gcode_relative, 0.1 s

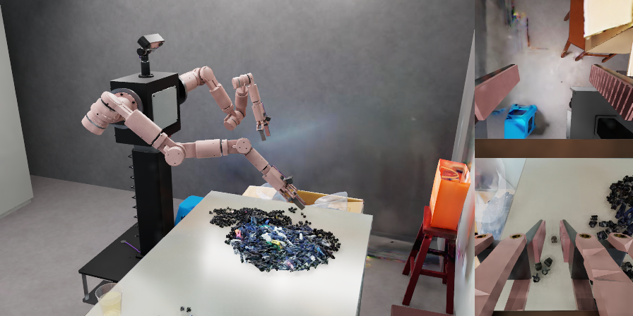R 716 -160 45, 74 3 -67, 5 -100 0, 18. L 393 441 106, 30 -1 -95, 3 -100 2, 81. Camera 1021 -1740 821, -32 88 -34, 94 34 0

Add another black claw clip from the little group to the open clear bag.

T1 G91 G1 X0.2 Y-1.6 Z-1.5 A-0.1 B0.0 C-0.2 S19.1
